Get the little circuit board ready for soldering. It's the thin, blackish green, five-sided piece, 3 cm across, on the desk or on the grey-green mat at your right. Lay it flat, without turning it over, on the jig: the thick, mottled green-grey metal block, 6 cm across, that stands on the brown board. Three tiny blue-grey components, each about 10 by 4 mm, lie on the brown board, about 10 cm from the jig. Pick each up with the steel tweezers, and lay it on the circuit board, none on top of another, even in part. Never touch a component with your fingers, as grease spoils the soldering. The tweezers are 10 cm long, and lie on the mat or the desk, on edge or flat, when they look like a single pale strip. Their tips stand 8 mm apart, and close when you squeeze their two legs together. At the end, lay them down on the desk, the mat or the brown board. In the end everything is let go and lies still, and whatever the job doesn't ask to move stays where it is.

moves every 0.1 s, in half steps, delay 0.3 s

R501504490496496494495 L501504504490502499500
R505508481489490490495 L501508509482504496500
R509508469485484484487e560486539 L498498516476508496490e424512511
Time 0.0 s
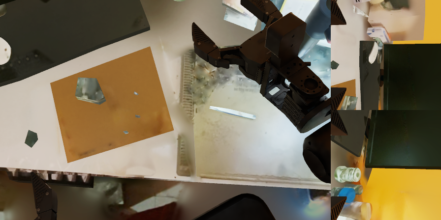C572 R525651357447526580583500555108e600644229 L431656279469527591595498532108e481630140

R513510464481482481489e568484552 L497502520470510496490e404524529
R515510463483480477484 L496496522468512499486
R513506464482480479488 L496494524469510497490
R510504465481480481484 L493492525469508497489
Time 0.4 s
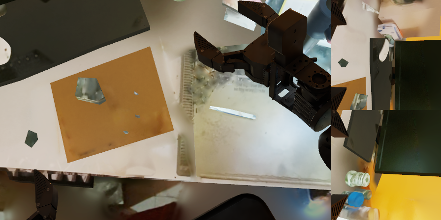C572 R526654352443539572578499562100e606643234 L432660280475543586596498529105e473632143

R512504466481480481489 L490490528471508498493
R511504468482480479484 L490490528472510496490e391516633
R511504468484480479489 L490496528470508496492e350468605
R509504469484480479484 L481506519462508495489e324432594
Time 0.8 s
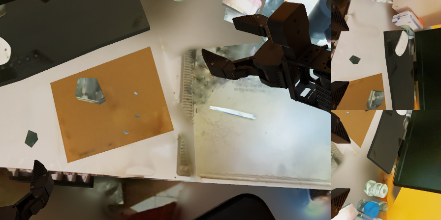C572 R529658343441559555568499573083e613641245 L433663283483566573598501521090e457641160

R510508467485482478488 L482508519454512492492e311398596
R516510474489482473483 L478508515453498489490e324384581
R523514466486480467488e562400622 L469510510455484490493e356386569
R527518461485476465482e547394623 L466520505459468490490e403410552
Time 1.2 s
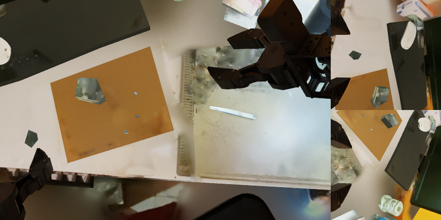C572 R530661334444574537556501583066e616637261 L436664288491576564599500515079e439640177

R528518459486476463487e526400616 L475522506469464491493e450448539
R527518467487478466482e505412598 L497518509480470491491
R516518467487480470488 L500512513484470492493
R513520471489480471482 L503512514484468490491e492490535
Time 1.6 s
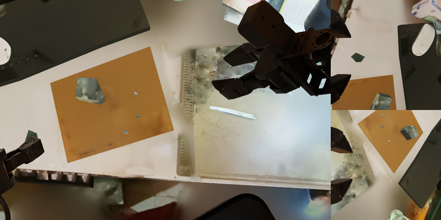C572 R532664326455586523544499590048e624623280 L432665291491590543596496528068e417625188

R511524470489480471486 L503510516484468490493e474464531
R509540476493484478491e472468541 L496508511485472495491
R510558478495488483500e482490519 L499508510487476495493
R512556479497490486500 L499508508489482494500
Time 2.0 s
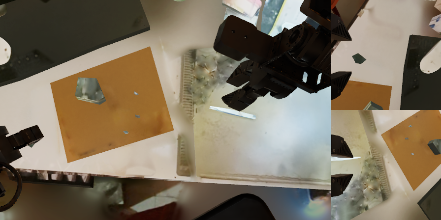C572 R536669318472596509530500595029e621610296 L433668293490595528586494550059e415622195

R504530484498494493500 L497508508488478493488
R499508496 L497510509486470493489e478452537
Re509472512 L497510509483468494492
Re510466512 L495510509483470494500
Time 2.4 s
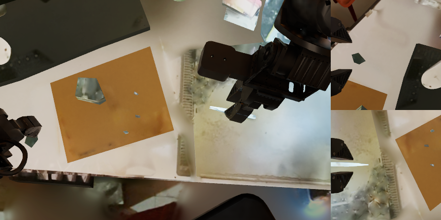C572 R538678314483598503522500598023e617607301 L433670295491598518576495565050e411615201

R504498506 L496520511489480494500
L497528509493492495500
L500530506495496496500e496484516
Re509464512 L500524506497496497500e493476514
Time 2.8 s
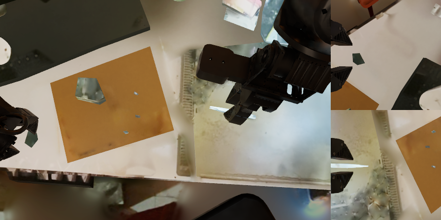C572 R538679313483599504522500598023e618604302 L433672297495600505560499580041e408608208

Re510460514 L492516504496496499500
R504498506 L495514502
L499514504499498497500
L501516504e496482511
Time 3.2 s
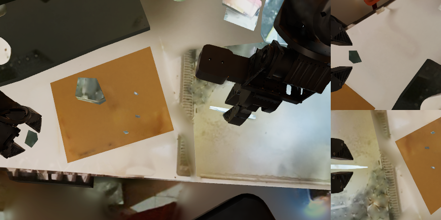C572 R537679313483598503522501598023e618602303 L433677298498600502557500582041e408605211

Re506470508 L501516503497498497500e495476515
Re507468511 L494508500
R503500503 L493502502
hold
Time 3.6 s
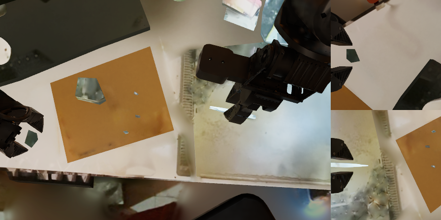C572 R537679313483598504522500598023e619600304 L434680299500600501556499583041e408604213

hold
hold
hold
hold
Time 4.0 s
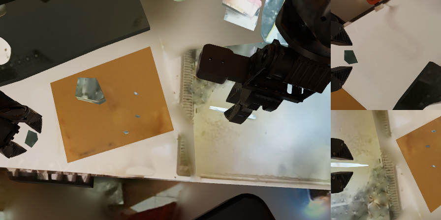C572 R538679314483599504521500598023e619597305 L433681299500600500555500583041e408603214

hold
hold
hold
R503506499500502500500
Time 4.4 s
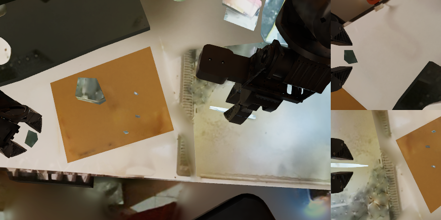C572 R538679314483599504522500598023e619597305 L433681299500600500555500583041e408603214

R505510498500504500500
R508512494
R505514498
R501516498
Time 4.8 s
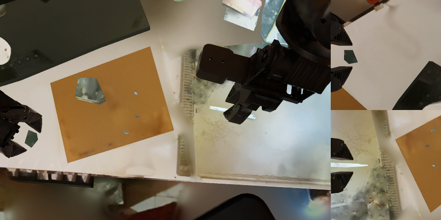C572 R538679314483598504522500597023e619597305 L433681299500600500555500583041e408603214

R501512496e501490504
R501510496e501486504
R503506503
R500506500
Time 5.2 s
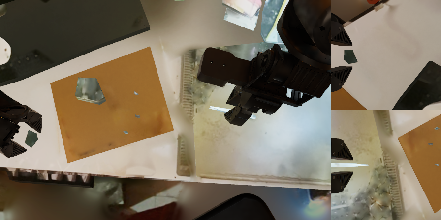C572 R538682313483598504523500597023e620597304 L433681299500600500555500583041e408603214

R500506500
R501508498
R501510498
R500500500
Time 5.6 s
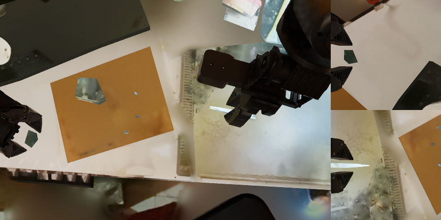C572 R538683313483598504523500597023e620596305 L433681299500600500555500583041e408603214

R500500500
R500498500
hold
hold
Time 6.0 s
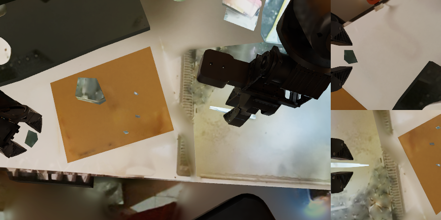C572 R538683314483598504523500597023e620596305 L433681299500600500555500583041e408603214

hold
hold
L502506501
L504512501
L502514501
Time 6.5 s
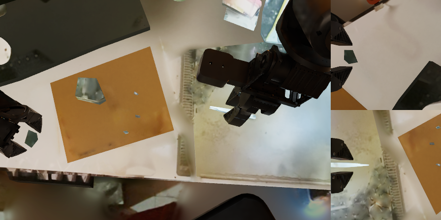C572 R538683314483598504523500597023e620596305 L433681299500600500555500583041e408603214

L501516498e497488508
L499516497e497484508
L494508498
L494506498
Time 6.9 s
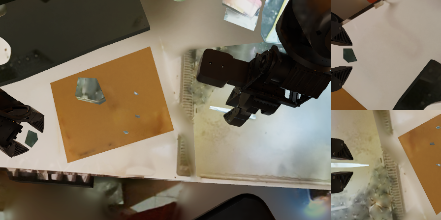C572 R538683313483599504523500597023e620596305 L434683299501600500556500583041e408603214

L496506499
L496508499
L498510499e498486506
L501510498e497484508
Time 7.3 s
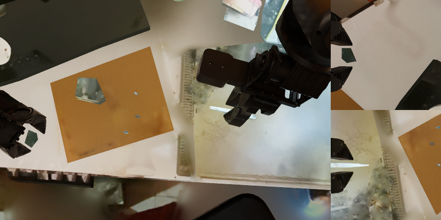C572 R538683313483599504523500597023e620596305 L433685299500600500556500583041e407601215

L500500500
hold
hold
hold
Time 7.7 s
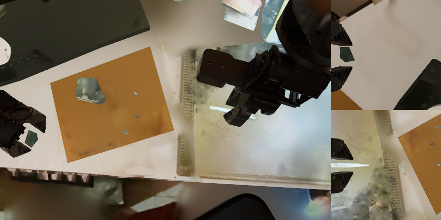C572 R538683313483599504523500597023e620596305 L433685300500600500556500583041e407599216

hold
L497498497500500500494
L496498494500500500494
L495498496500500500488
L499498497500500500488
L500500500500500500488
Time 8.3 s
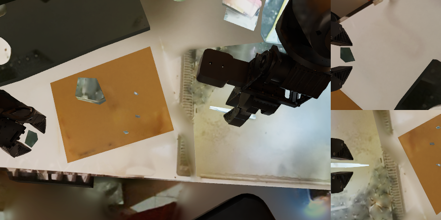C572 R538683313483599504523500597023e620596305 L433685299500600500555500583038e407599216

L500500500500500500488
L500500500500500500488
L500500500500500500494
L500500500500500500494
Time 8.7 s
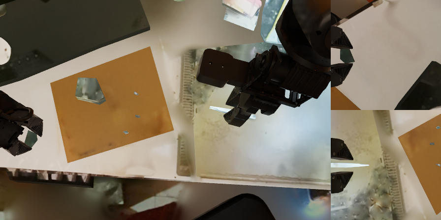C572 R538683313483599504523500597023e620596305 L433685299500600500555500583028e407599216

L509474505500500500494
L517448512500500500504
L531428532504506499500
L539424539504512499500
